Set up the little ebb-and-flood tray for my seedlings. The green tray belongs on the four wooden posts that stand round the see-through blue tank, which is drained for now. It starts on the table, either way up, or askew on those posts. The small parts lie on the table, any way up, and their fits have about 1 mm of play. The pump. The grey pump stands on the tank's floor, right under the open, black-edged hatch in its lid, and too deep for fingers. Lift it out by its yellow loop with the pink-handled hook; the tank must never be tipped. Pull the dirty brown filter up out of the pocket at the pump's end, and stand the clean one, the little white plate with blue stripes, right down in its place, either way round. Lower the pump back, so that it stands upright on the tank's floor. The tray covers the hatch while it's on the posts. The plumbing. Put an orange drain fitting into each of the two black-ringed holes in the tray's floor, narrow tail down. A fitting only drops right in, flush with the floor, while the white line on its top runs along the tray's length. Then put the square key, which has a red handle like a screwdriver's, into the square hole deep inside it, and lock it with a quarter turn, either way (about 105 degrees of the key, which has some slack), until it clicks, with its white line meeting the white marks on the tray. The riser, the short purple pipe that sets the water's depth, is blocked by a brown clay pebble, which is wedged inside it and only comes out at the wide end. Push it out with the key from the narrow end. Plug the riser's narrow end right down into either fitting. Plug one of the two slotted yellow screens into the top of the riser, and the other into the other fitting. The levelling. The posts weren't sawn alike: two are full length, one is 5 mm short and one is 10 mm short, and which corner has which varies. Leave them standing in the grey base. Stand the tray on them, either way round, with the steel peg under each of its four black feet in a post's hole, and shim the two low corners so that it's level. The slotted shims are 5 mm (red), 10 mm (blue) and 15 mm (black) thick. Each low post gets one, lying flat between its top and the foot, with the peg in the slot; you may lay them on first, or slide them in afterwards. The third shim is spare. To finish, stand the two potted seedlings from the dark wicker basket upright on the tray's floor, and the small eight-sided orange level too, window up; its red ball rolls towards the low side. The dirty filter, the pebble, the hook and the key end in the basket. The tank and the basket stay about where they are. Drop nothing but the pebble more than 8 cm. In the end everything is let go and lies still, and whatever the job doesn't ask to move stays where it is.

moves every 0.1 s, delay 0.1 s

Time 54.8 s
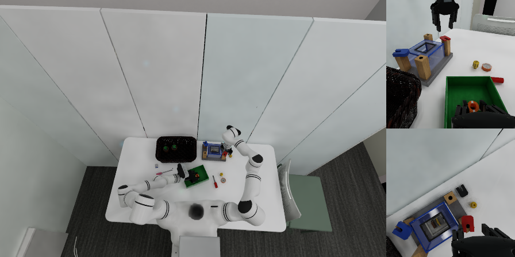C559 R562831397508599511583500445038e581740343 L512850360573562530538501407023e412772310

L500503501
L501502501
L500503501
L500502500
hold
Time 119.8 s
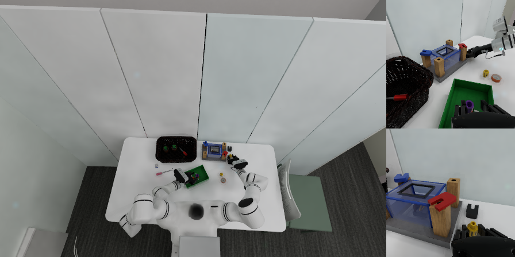C559 R575859401478551583597500526021e586763329 L508840357562560550563500422029e421781276

R501467491491499494490
R502470490488499491490
R500478484485499491490
R499479484486499491490
R499481483485499490490
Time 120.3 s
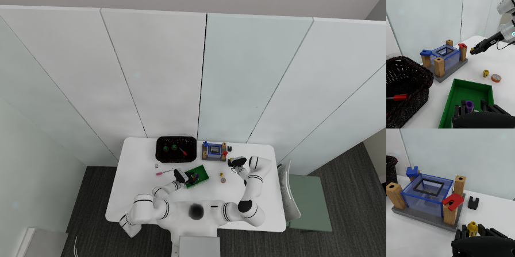C559 R574850390484571568596496528021e584738342 L508840357562560550563500422029e421781276

R498482481484499490490
R497484483485498491490
R497487482485497492490
R497490480484498492490
R497492479484498491490
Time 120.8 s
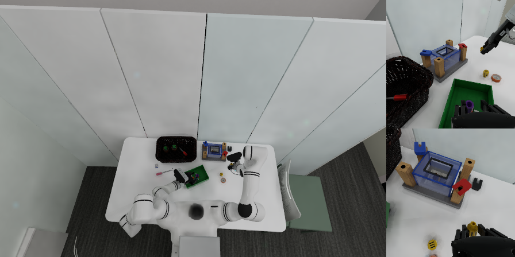C559 R573844376495591542594491532021e572717346 L508840357562560550563500422029e421781276

R496495479484497492490
R496498479484497493490
R498501478483498492490
R498503478483498492490
R497507476483497493490
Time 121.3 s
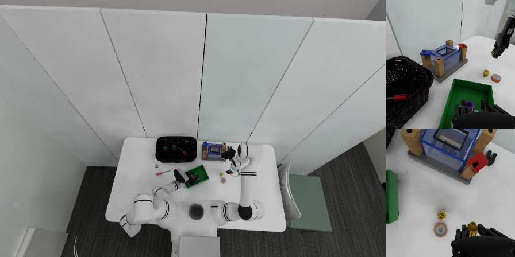C559 R571844364506599511592490538022e564710346 L508840357562560550563500422029e421781276

R498509474482497493490
R499512473481498494490
R499514473481498494490
R499516470481499494490
R497515472483499495490
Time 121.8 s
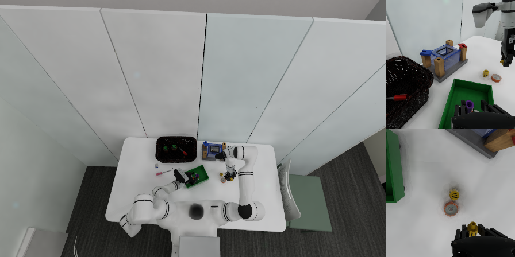C559 R570849351517596479589495545022e561721347 L508840357562560550563500422029e421781276

R498511480489499496490
R499511486492499497490
R499512490493499498490
R499512490494500499490
R498510490495500499490
